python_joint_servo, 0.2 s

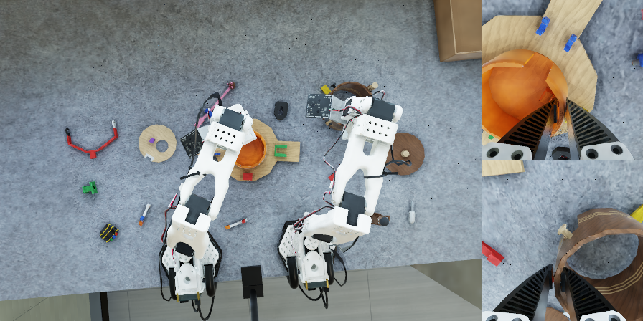R joints 23 20 -17 89 14, 217 -205 62, -2 0 -100, 98 -20 -2, 4. L joints 26 32 -24 83 52, 227 2 34, -1 -2 -100, 93 37 -2, 4. Camera 156 -9 696, 1 1 -100, -10 -100 -1
right.servo_j([0.405, 0.346, -0.305, 1.547, 0.240])
right.gripper.move(0.004)
left.servo_j([0.462, 0.557, -0.427, 1.441, 0.899])
left.gripper.move(0.004)

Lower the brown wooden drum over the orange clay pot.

right.gripper.move(0.000)
left.servo_j([0.462, 0.558, -0.427, 1.439, 0.899])
left.gripper.move(0.016)
